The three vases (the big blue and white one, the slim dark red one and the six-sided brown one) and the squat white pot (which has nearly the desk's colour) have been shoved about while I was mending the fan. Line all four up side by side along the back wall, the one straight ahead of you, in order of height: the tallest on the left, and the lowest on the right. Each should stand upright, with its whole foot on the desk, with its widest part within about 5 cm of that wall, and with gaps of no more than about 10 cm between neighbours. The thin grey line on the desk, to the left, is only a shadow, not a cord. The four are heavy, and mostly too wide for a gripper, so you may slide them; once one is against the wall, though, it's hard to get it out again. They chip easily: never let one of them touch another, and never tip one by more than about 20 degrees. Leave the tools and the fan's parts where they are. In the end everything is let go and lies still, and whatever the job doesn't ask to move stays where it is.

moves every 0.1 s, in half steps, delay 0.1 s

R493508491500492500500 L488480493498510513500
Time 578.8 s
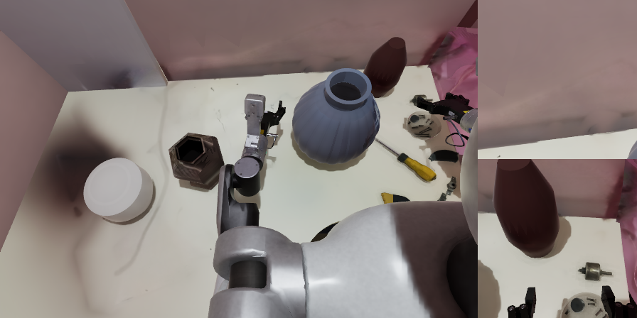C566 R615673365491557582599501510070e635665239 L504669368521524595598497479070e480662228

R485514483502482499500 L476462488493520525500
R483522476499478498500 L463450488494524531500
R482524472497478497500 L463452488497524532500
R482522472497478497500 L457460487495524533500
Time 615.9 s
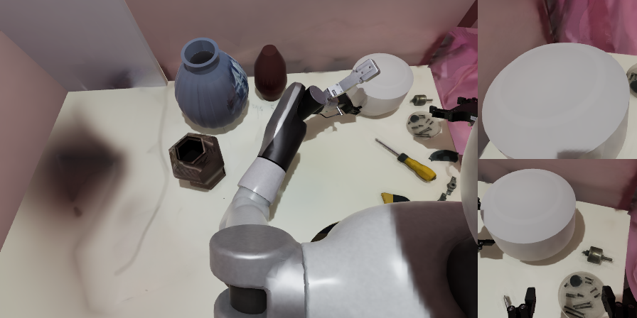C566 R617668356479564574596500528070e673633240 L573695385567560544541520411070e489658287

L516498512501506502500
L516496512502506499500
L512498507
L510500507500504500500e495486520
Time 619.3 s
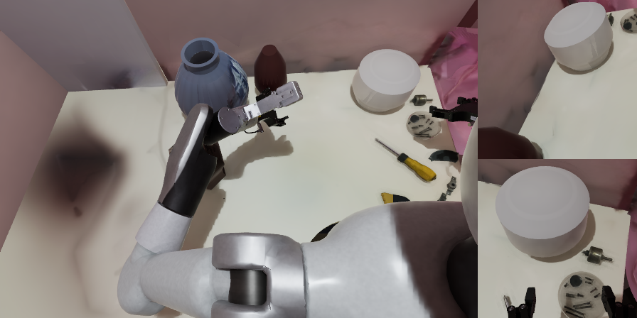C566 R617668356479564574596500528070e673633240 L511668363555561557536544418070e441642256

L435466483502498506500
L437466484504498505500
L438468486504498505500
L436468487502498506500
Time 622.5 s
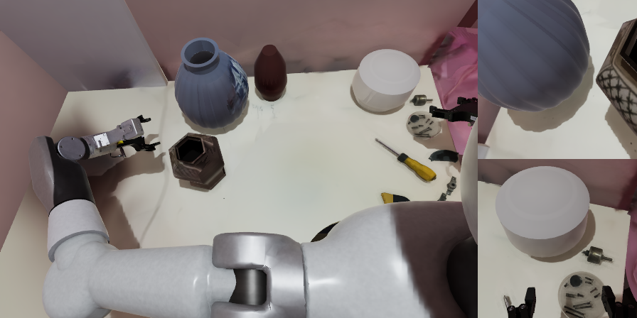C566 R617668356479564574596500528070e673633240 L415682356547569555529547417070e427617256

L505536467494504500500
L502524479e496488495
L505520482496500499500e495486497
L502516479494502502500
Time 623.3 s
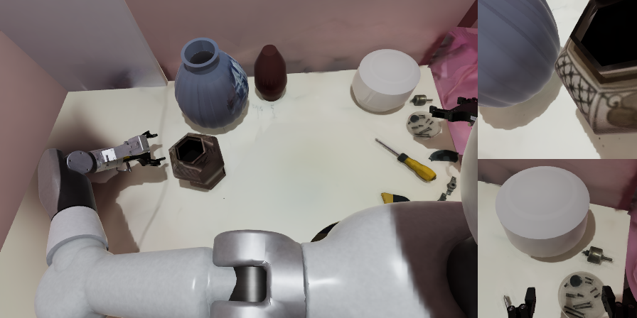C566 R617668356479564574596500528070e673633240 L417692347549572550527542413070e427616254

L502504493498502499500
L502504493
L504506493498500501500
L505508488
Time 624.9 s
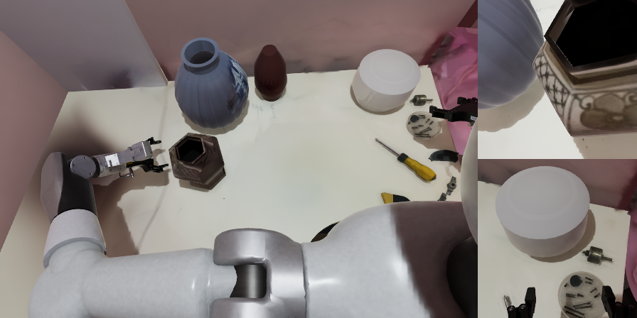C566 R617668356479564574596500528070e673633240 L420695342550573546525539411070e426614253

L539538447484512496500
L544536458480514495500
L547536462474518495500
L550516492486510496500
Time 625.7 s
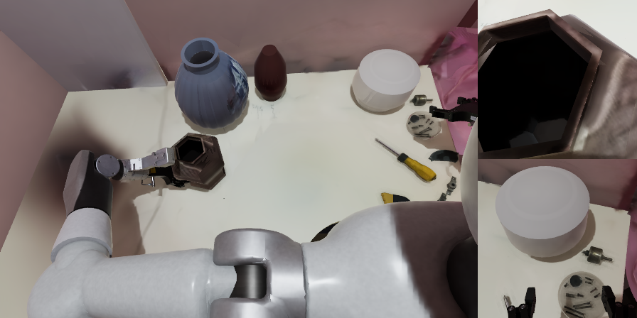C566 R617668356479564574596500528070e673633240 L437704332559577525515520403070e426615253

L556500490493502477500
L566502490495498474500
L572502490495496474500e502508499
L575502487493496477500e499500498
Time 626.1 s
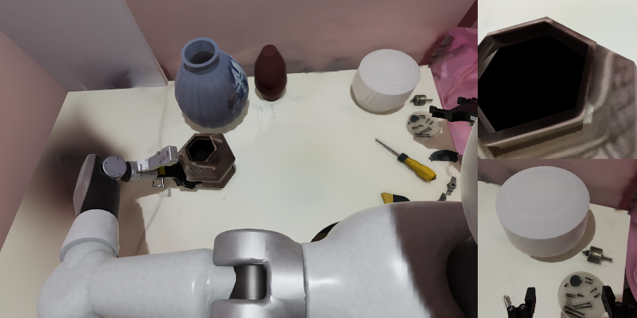C566 R617668356479564574596500528070e673633240 L448703330570568523519513403070e427618253

L575502487492496479500
L574500489493492481500
L576502491493492483500
L577502493494492485500
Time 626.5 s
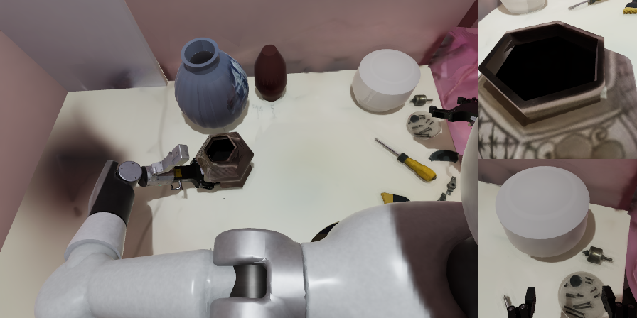C566 R617668356479564574596500528070e673633240 L463703329578558524526506404070e427618252

L577502495494490487500
L579500499494488487500
L577500499495490489500
L576500503495488491500
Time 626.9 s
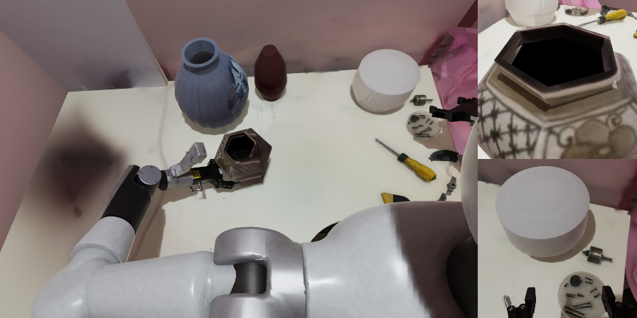C566 R617668356479564574596500528070e673633240 L477703330580553529535500406070e427619250

L579500507495488491500
L578498511495488491500
L577498514496486493500
L576496518496484495500
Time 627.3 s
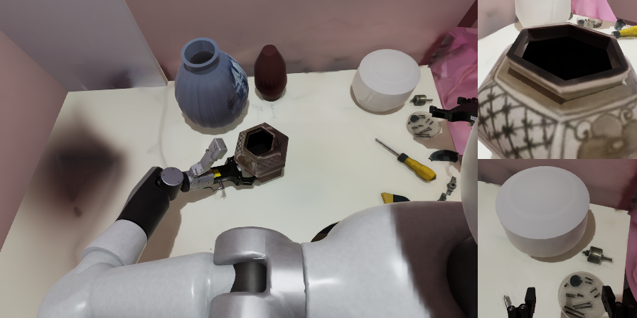C566 R617668356479564574596500528070e673633240 L491704332579551536544495410070e428621248

L574496520498486494500
L573496523498486494500
L573496529497484497500
L572494534497484497500
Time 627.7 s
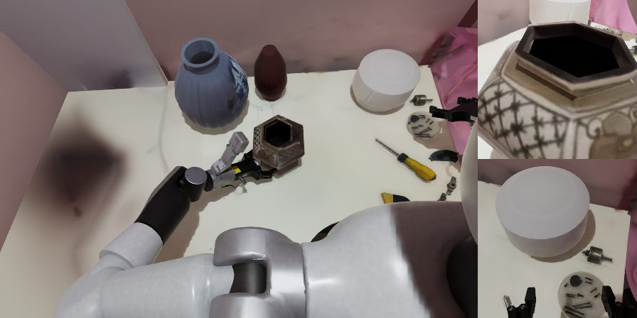C566 R617668356479564574596500528070e673633240 L504704338574551544555491417070e431627247

L571492536499484496500
L563492540499484496500
L559490539499486496500
L553490541499488498500
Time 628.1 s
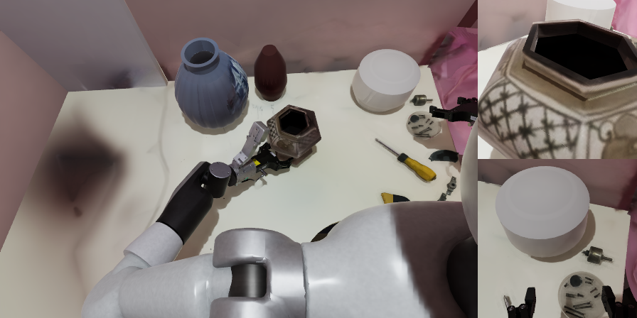C566 R617668356479564574596500528070e673633240 L516705345568552551565489425070e436636248

L551490540499488498500
L544490537499488498500
L541490534501490498500
L527492521
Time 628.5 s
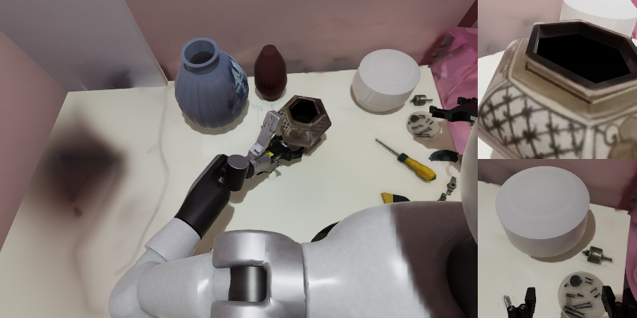C566 R617668356479564574596500528070e673633240 L524704352563553557572488432070e442644251

L522494521501496498500
L519498522500494500500
L518496520
L515496517499498498500
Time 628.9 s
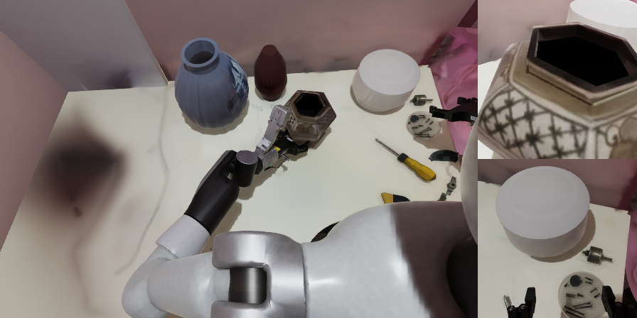C566 R617668356479564574596500528070e673633240 L527704356561553559574487434070e446648253

L513496515499496498500
L513496515
L512496511
L510496512500498500500
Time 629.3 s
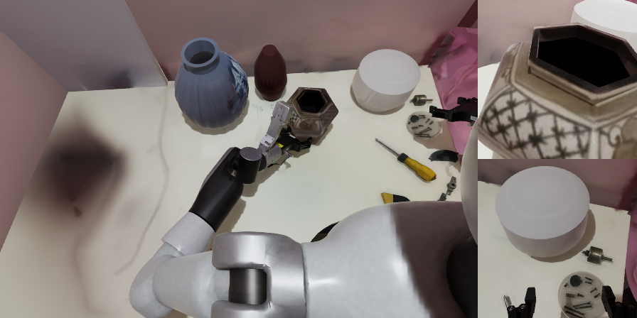C566 R617668356479564574596500528070e673633240 L529704359560553560575487436070e448650255

L512498513500496500500
L513496515
L509496508
L505496505
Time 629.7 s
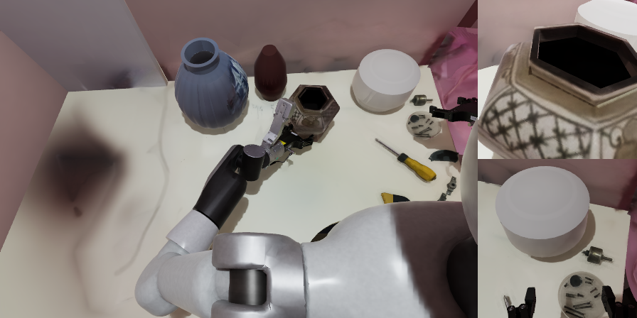C566 R617668356479564574596500528070e673633240 L531704361559553561577486437070e450651256

L503498503
L502498501
L502498501
L504498501e507506496
L502498501
hold
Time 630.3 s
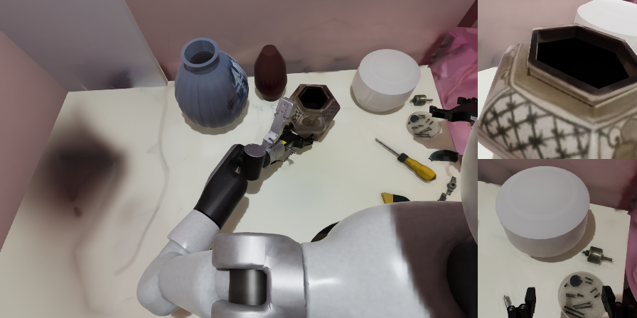C566 R617668356479564574596500528070e673633240 L531704361559553561577487437070e451652256

hold
hold
L515500523500494500500
L528500548500488500500
L536496561500488500500
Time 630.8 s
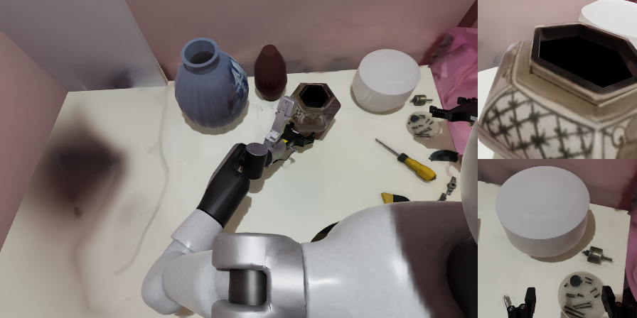C566 R617668356479564574596500528070e673633240 L532704364557553562579486440070e453654258

L534494561500490500500
L529494558500492500500
L527496557502492499500
L521496550502494499500
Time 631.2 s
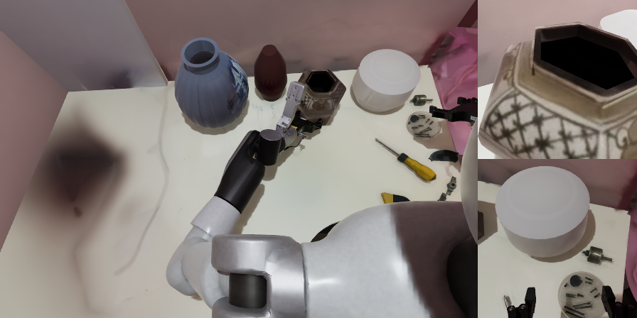C566 R617668356479564574596500528070e673633240 L538704376553553566583486446070e463658265

L516496543500494500500
L508498527
L508496523
L507500525502498499500
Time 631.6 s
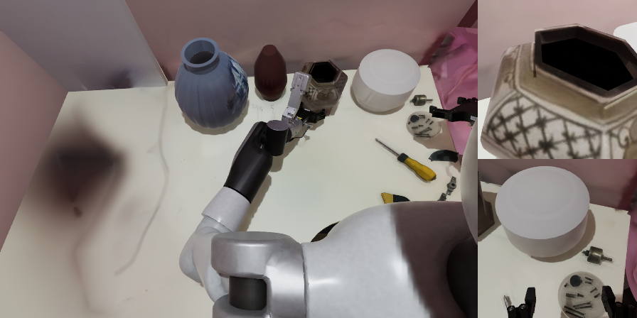C566 R617668356479564574596500528070e673633240 L541704383551553568584486448070e468659270

L506498521
L505498517500498500500
L505498517
L505498517501498502500
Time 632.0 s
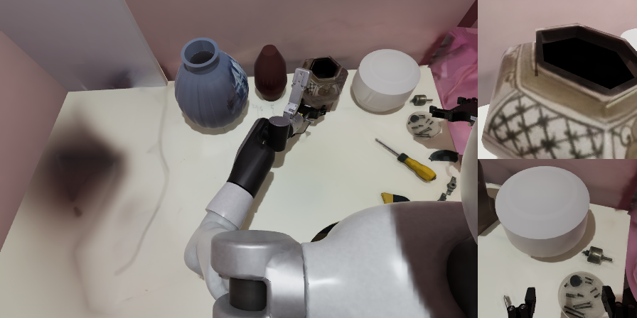C566 R617668356479564574596500528070e673633240 L542704387550553569585485450070e471659273

L503498512
L503498512502498499500
L504500513
L504500515
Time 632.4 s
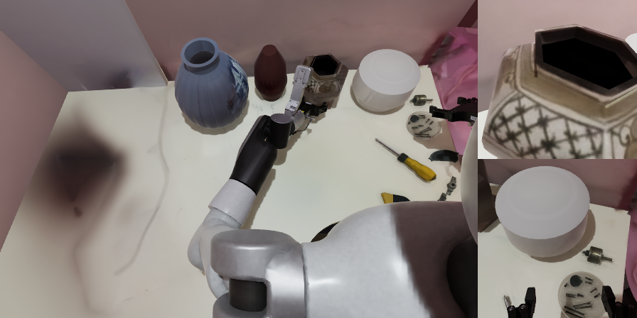C566 R617668356479564574596500528070e673633240 L543704389549552570586486451070e472659275

L503498510
L501498504
hold
hold
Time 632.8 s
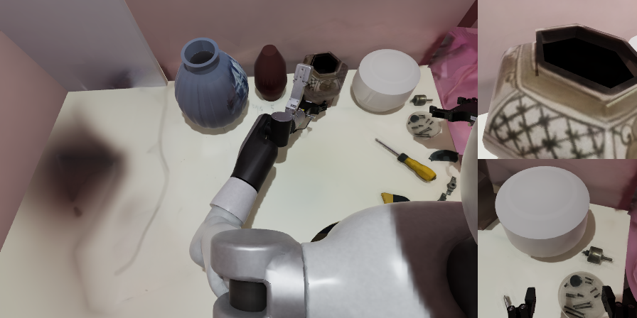C566 R617668356479564574596500528070e673633240 L543704391549552570586486451070e473659276

L489494484
L479492464
L469480449
L465468441
L462446438
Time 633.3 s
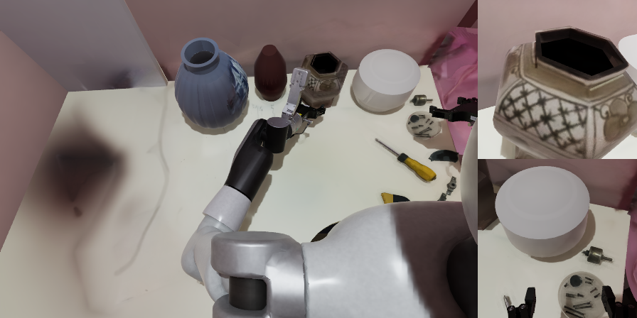C566 R617668356479564574596500528070e673633240 L540699384549552570586486451070e468659270

L458434431
L473458458
L489492484
L496506495
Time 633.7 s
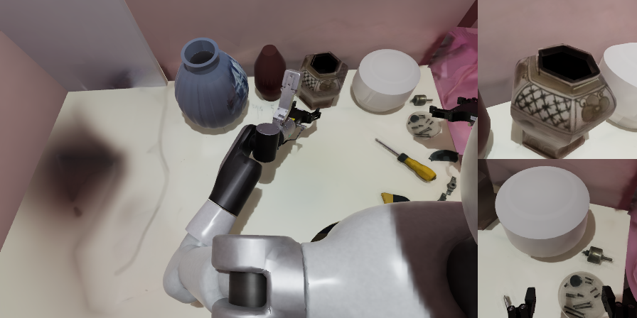C566 R617668356479564574596500528070e673633240 L534689374549551570586486451070e460657261

L497504497
L497504497
L499504496
hold
hold
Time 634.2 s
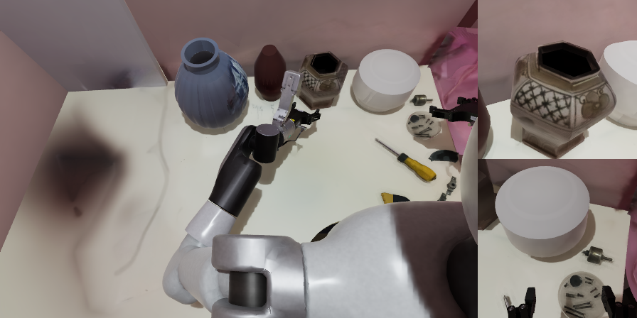C566 R617668356479564574596500528070e673633240 L534690374549552570586486451070e460657261

hold
hold
hold
hold
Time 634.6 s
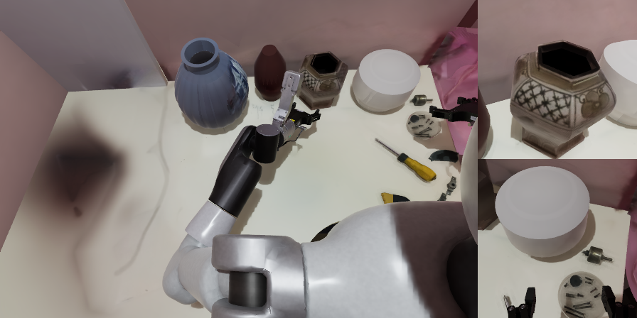C566 R617668356479564574596500528070e673633240 L534690374549552570586486451070e460657261

hold
hold
hold
hold
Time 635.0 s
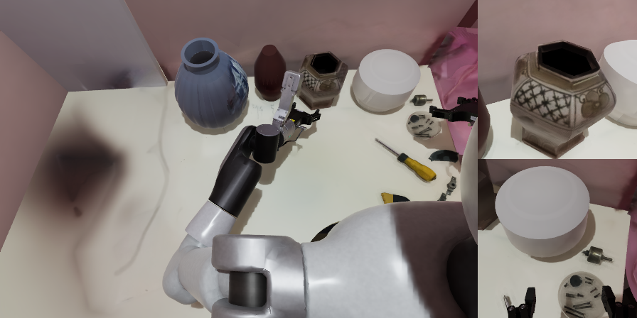C566 R617668356479564574596500528070e673633240 L534690374549552570586486451070e460657261

hold
hold
hold
hold
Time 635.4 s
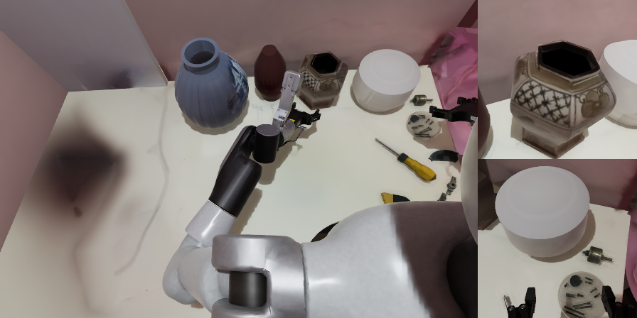C566 R617668356479564574596500528070e673633240 L534690374549552570586486451070e460657261

done
